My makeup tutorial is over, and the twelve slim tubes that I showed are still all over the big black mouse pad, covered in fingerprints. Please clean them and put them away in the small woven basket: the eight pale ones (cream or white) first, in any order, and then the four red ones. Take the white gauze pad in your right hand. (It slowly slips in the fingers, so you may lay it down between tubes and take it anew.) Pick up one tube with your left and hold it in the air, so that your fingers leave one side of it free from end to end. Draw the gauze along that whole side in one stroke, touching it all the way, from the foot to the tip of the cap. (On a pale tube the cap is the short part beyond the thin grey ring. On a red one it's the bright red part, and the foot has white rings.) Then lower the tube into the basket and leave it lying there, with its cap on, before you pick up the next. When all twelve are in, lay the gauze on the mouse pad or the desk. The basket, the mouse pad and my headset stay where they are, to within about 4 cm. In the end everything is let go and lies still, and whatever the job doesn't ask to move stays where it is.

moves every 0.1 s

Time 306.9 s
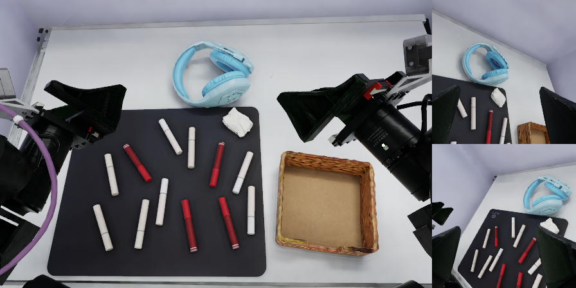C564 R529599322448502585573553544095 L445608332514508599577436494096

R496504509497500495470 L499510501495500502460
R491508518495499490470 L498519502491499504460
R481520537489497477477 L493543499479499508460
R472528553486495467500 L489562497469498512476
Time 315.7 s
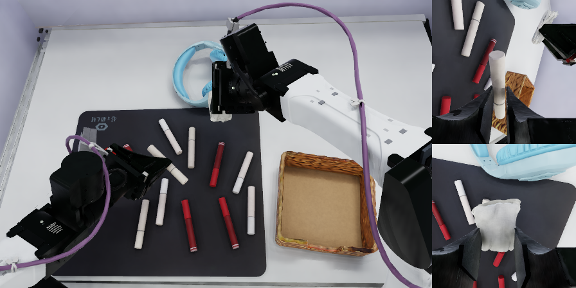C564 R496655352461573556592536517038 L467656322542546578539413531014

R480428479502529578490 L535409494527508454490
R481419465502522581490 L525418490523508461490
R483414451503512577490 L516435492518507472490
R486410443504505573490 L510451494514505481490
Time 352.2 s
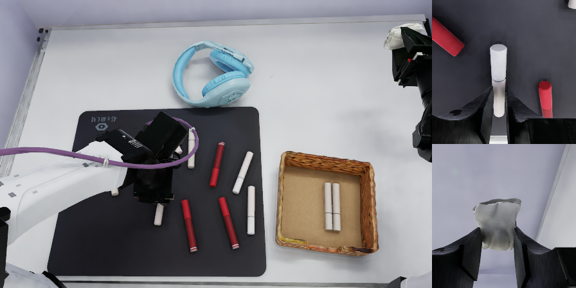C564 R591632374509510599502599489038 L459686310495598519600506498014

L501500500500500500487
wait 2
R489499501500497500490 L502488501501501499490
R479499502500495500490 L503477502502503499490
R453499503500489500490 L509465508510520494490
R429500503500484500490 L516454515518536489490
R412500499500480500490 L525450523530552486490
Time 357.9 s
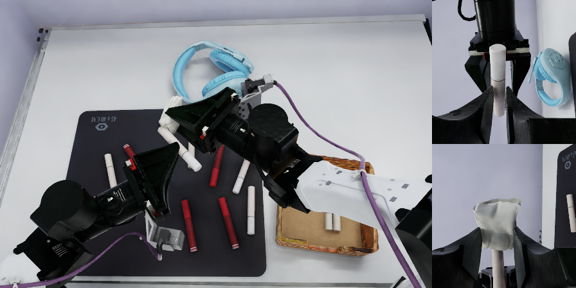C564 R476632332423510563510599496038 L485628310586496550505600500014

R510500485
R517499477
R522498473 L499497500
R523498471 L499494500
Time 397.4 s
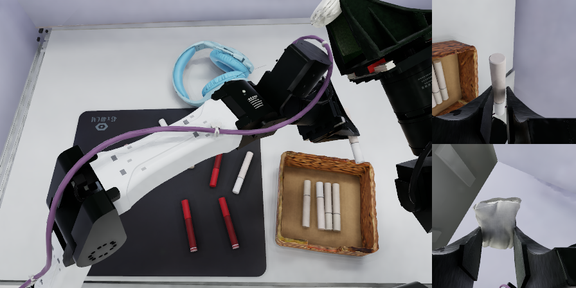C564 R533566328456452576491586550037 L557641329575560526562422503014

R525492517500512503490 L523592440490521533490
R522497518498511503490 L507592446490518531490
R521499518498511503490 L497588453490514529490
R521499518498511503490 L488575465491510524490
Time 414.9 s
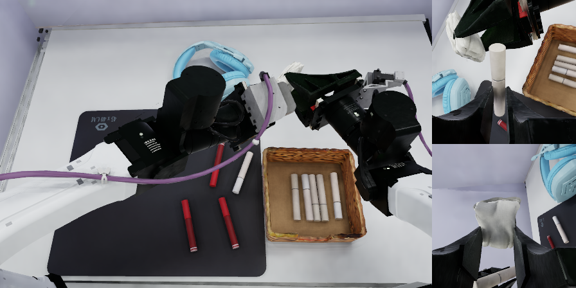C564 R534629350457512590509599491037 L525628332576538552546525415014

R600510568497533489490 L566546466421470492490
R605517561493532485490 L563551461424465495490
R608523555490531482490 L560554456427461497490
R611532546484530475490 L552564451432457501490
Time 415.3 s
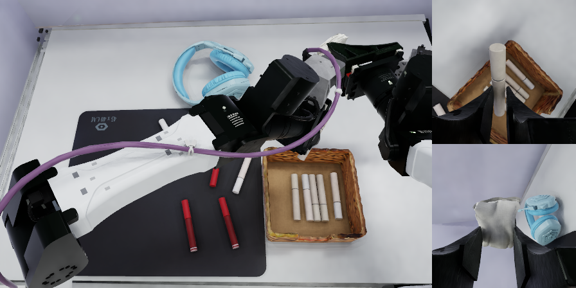C564 R557631367478519596518597485037 L546643328565564542571470437014

R614540538478528469490 L547572450435454505490
R609549518468522460490 L532577454446458509490
R604555499459516453490 L520580458455463512490
R589556470451505449490 L503572465467474514490
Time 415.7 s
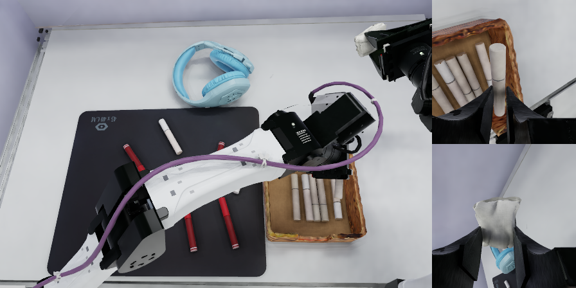C564 R580635376499542591545581463037 L556668318545584530589457486014

R576556447445496447490 L497559473476483512490
R562552422442487450490 L494539480484491509490
R553547405439480452490 L495525483488496506490
R547545399442478459490 L497512484491499503490
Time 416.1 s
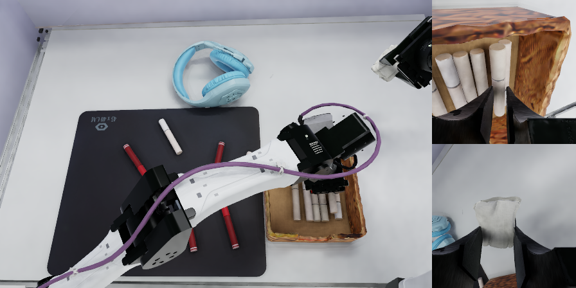C564 R588641364508573568580536452037 L554681315534591524594465502014

R544543400446477464490 L499506485493500501490
R539560418457484473490 L498505485494501501490
R535575437468491479490 L498505485494502501490
R533585457479498485490 L498505485494502501490
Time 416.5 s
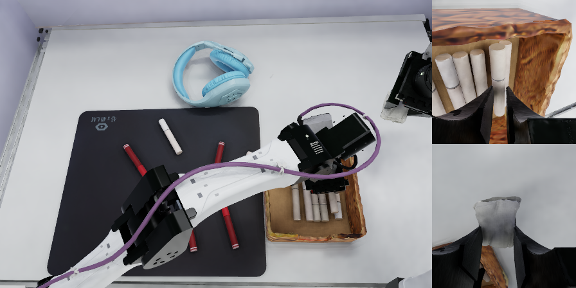C564 R590656346511590543594505466037 L554681315533591524593465504014

R532588470486503488490 L498505485494502501490
R531570485493505489490 L498505485494502501490
R532552494499507489490 L498505487495502502490
R531536496501508489490 L498503490496502502490
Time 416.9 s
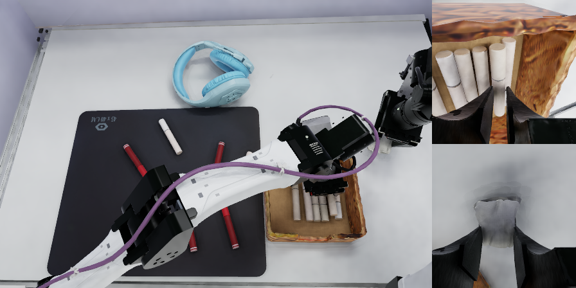C564 R590677342510593535595501470037 L554682314533592522594466505014

R531528495500508489490 L499501493497502501490
R530520492499508490490 L500500496
R530515489497508490490
R529511486496509491490 L501499501
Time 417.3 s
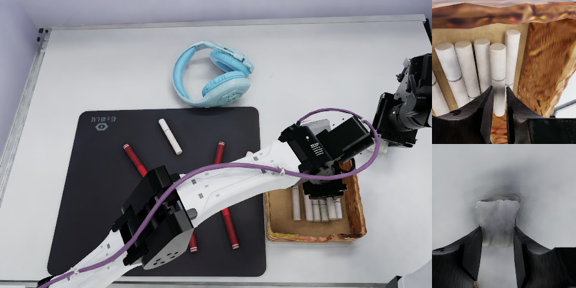C564 R590680344511591539595501470037 L553683312532593519594467505014

R529510484495509491490 L501499502
R528511482494509491490 L501499502
R528511482494509491490 L501499502
R525510483494508492490 L501499502
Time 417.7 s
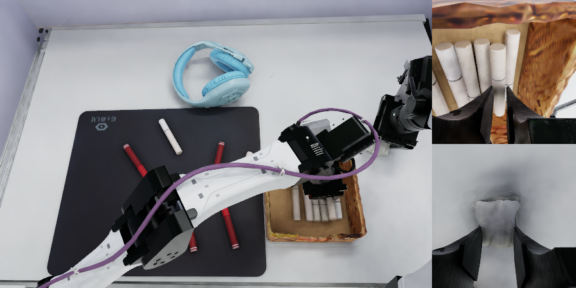C564 R592681343514591538595499468037 L553683312532593519594467505014

R522506487495507493490 L501499502
R516504491496505494490 L501499501
R509504493497503496490 L502499501
R504504494497502498490 L502499501
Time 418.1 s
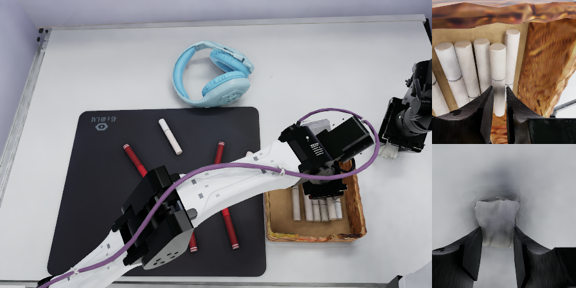C564 R596682341520591536593493464037 L553682312532593519594466505014

R501503495 L501499501
R501503495
R501503495 L499503500
R501503495 L499503500
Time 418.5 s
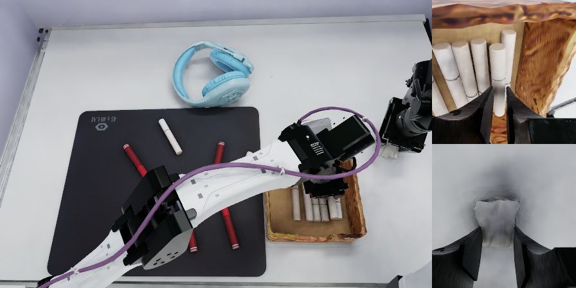C564 R597682341521591536593493464037 L554682312533592519594466504014

R501503495 L499503500
R500503496 L499503500
R499503496 L500503499
R499503496 L500503499
R499503496 L500503500
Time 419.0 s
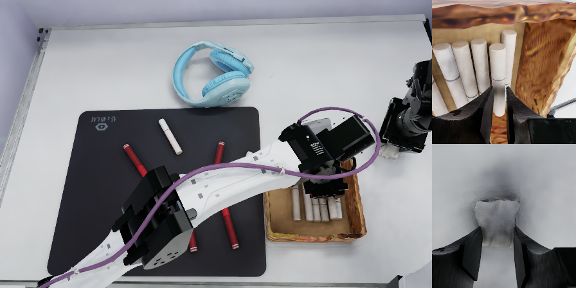C564 R597682341521591535593493464037 L554682312533593519594466504014

R499503496 L499502500
R499503496
R499503496
R499503496
R499502496 L500499500500500500521
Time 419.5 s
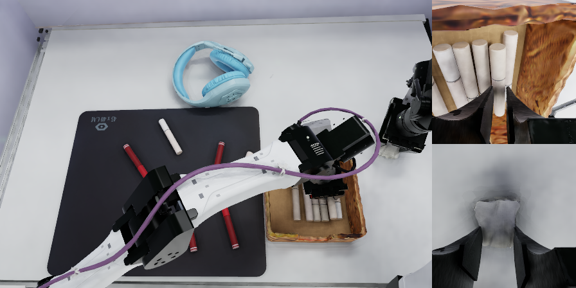C564 R597682341521591535593492464037 L554682312532593519594466505014

R499503496 L500500500500500500521
R499502496 L500500500500500500519
R499502496 L496502500
R499502496 L495502499
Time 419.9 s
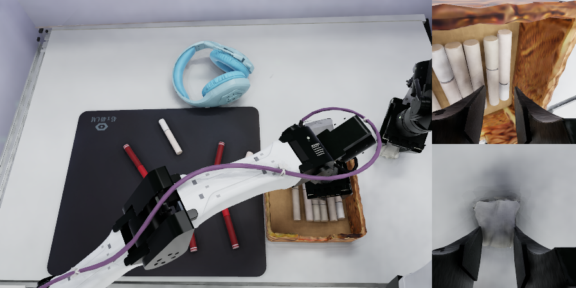C564 R597682341521591535593492463037 L555682312535592519593464504033

R499502496 L495502499
R499502496 L495502499
R499502497 L497491499501500500500
R499502498 L498479500502500498500
R500502498 L495454501505499495500
R499502498 L493428502508499492500
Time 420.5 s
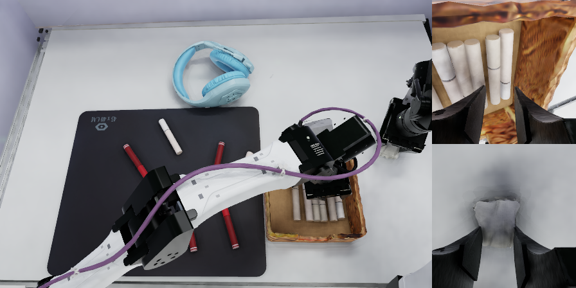C564 R597682341521591535593492463037 L554681311533592519594465504033

R499502498 L473417503513497497500
R499502498 L458410506517495500500
R499502498 L440428506519494508500
R499502498 L430450506518493515500
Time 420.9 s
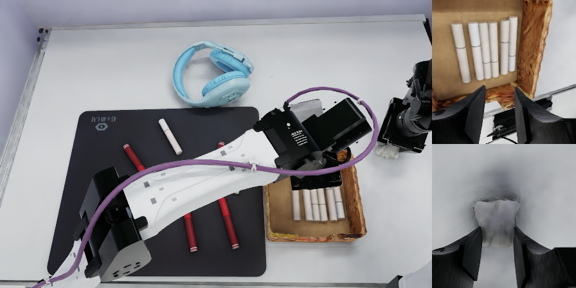C564 R597682341521591535593492463037 L541660312529591531595469503033

R500502498 L431477505516494519500
R499502498 L435494504514495522500
R500502498 L452513504509497520500
R499502498 L469522505505498517500
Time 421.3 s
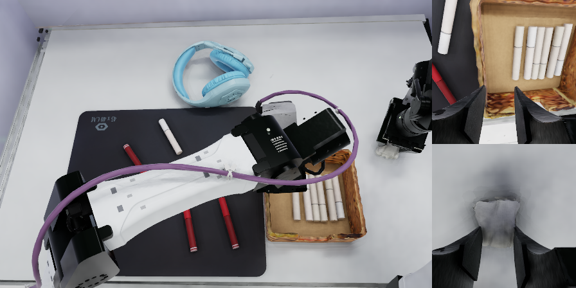C564 R597682341521591535593492463037 L522661312507591540599491504033

R499502498 L485526505502499512500
R500502498 L493532505501499510500
R499502498 L496536504499499509500
R499502498 L497534503499499508500
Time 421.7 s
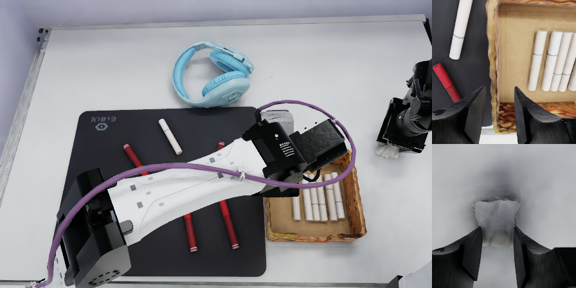C564 R597682341521591535593492463037 L519669313497592539600502505033

R499502498 L498524502500499505500
R499502498 L499516503500499503500
R499502498 L500509503
R499502498 L501506503
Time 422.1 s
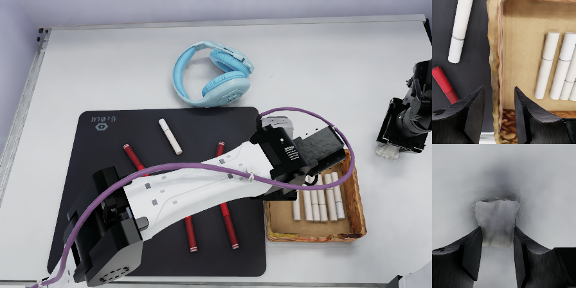C564 R597682341521591535593492463037 L518674312493592537600506505033

R499502498 L502504503
R499502498 L502503503
R499502498 L502502503
R499502498 L502502503
R499502498 L502502503
R499502498 L502502503
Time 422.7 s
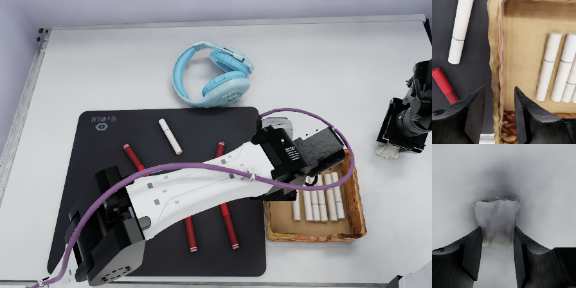C564 R597682341521591535593492463037 L517674312492592538600507505033

R499502498 L502501503
R499502498 L503500502
R499502498 L503499502
R499502498 L502500501
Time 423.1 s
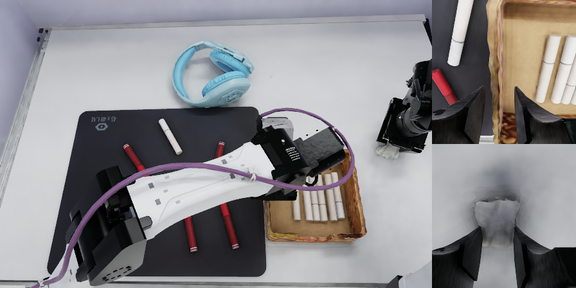C564 R597682341521591535593492463037 L518675313492592538600506505033

R499502498
R499502498
R499502498
R499502498
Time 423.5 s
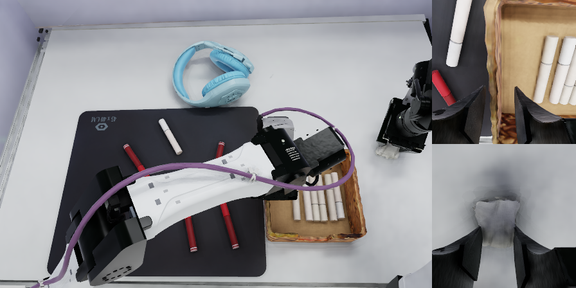C564 R597682341521591535593492463037 L518674313493592539600506505033

R499502498
R499502498 L499500500500500501494
R499502498 L499500500500500501494
R499502498 L499500500500500501487
R499502498 L499500500500500500487
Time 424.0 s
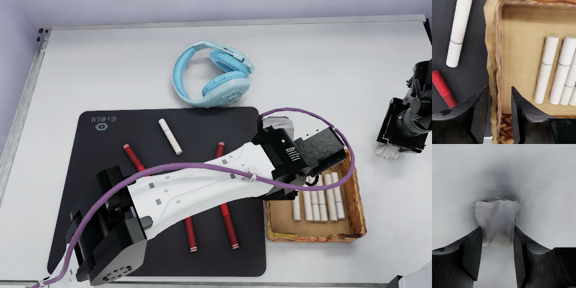C564 R597682341521591535593492463037 L518675313493592539600506505022

R499502498 L500499499500500500487
R499502498 L500499499500500500489
R499502498 L500499499500500500491
R499502498 L501499499500500500493
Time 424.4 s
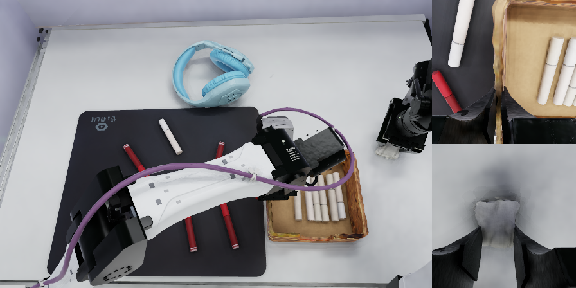C564 R597682341521591535593492463037 L518675313492592539600507505006

R499502498 L501499499500500499495
R499502498 L501499499500501499495
R499502498
R499502498 L500499499499501500504
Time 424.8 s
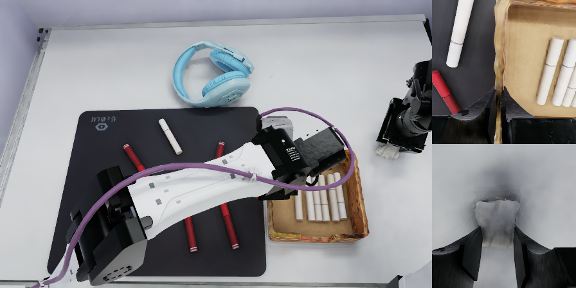C564 R597682341522591535593492463037 L518675313492592539600506506005

R499501498
R499501498
R499501498
R499502498 L501499498500502501500
R499502498 L504499497500504500500
R499501498 L508498494499506501500
R499501498 L513498491499509500500
R499501498 L513498491500509501500
R499502498 L512499491499509501500
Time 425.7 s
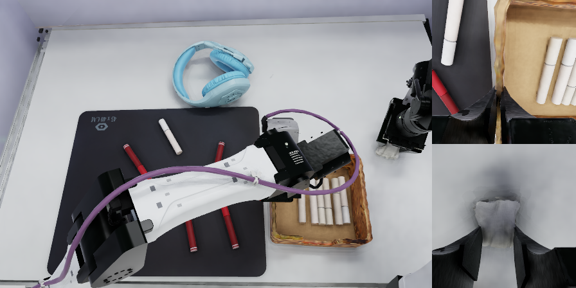C564 R597682341522591535593492463037 L521674312495592540600505502004

R499501498 L509500494499506501500
R499501498 L506501497499505501500
R499501498 L503502498499503501500
R499501498 L503502498499503501500
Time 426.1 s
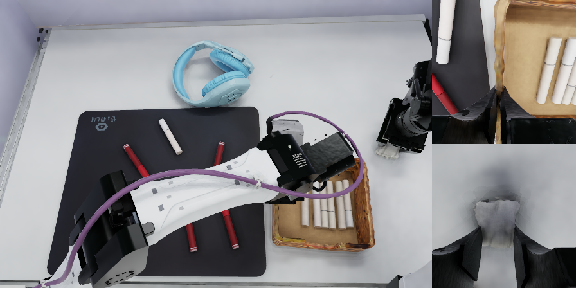C564 R597682341522591535593492463037 L522673311496592540600505499004

R499502498 L503502498499503501500
R499502498 L503502498499503501500
R499501498 L502502498
R499501498 L501502498
R499501498 L500501497
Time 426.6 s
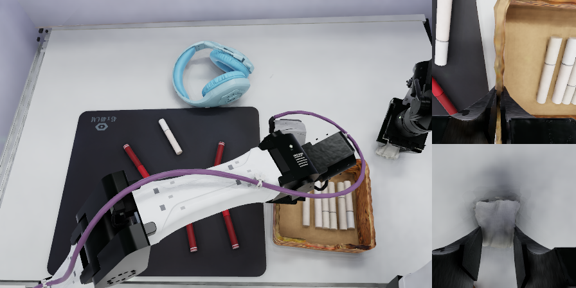C564 R597682341522591535593492463037 L523674312497592540600505497004

R499501498 L500501497
R499502498 L499501497
R499501498 L499501498
R499501498
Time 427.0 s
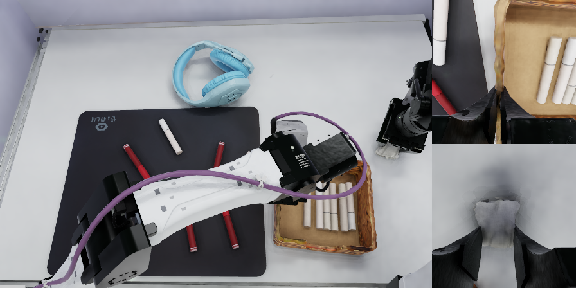C564 R597682341522591535593492463037 L523674311497592540600505496004

R499501498
R499501498
R499501498500499500526 L499501500500499501530
R499501498500499500526 L499501500500499501530
R499501498500499500525 L500499501500499500524
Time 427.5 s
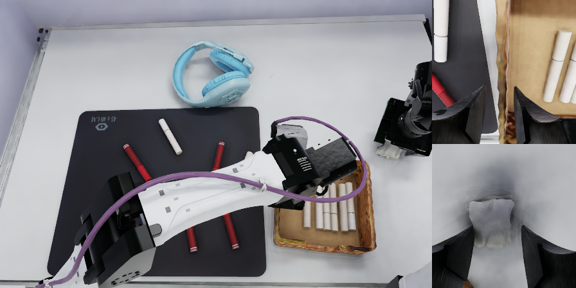C564 R599682340524591533592489462060 L522676309494592538599509494033

R494502501500498503505 L503494505501498497500
R492502502501498503500 L504491507502497496500
R491502502501497503500 L504492507502497496500
R491502502501497503500 L503493506502497496500
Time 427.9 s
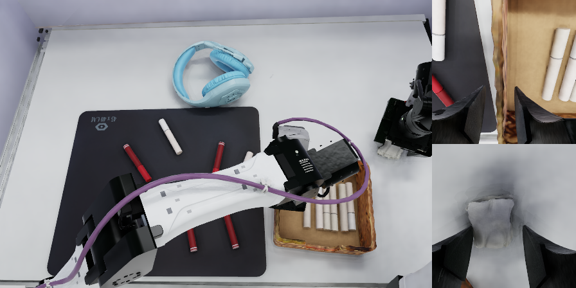C564 R599682339524591533592489462062 L523675309494592538599509494033

R491502502501497503500 L503483506503498494500
R491502502501497503500 L503472506504498492500
R491502502501497503500 L501443508507497486500
R491502502501498503500 L499415510509497480500
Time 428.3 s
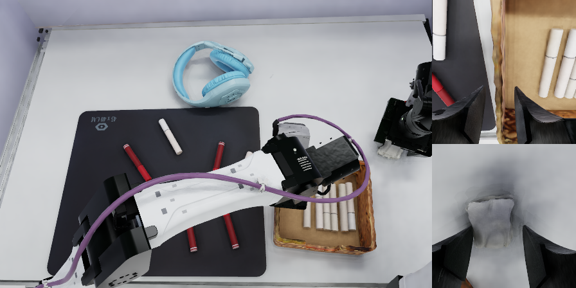C564 R599682339524591533592489462062 L523670310498592540600504494033

R492504504501497503500 L486401520510494477500
R493507506501497503500 L472402529510491478500
R493507506501497503500 L453439546504486487500
R493506506501497503500 L439478557498483495500
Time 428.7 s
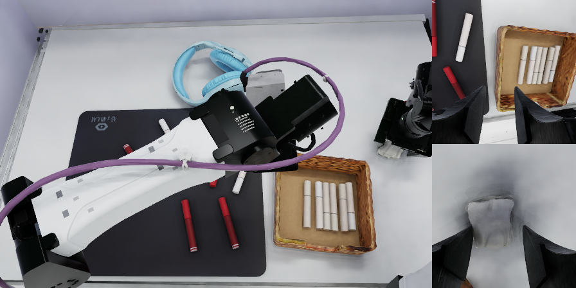C564 R599682339524591533592489462062 L516642321514586550598482505033

R492506506501497503500 L432518559491481504500
R493506506501497503500 L428539555486482508500
R493506507501497503500 L428551544483484509500
R493506506501497503500 L429563537480486510500
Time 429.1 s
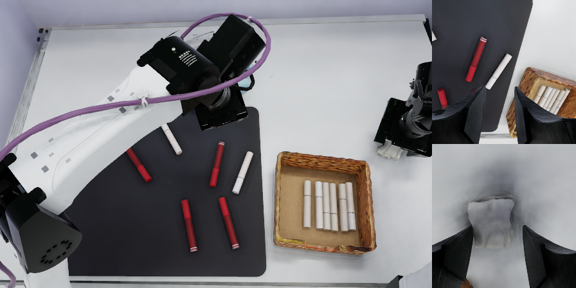C564 R599682339524591533592489462062 L492647341501590544594485529033

R493506506501497503500 L427571529478486510500
R493506506501497503500 L426573524477486508500
R493506506501497503500 L430572515478487506500
R493506506501497503500 L435571509479488504500
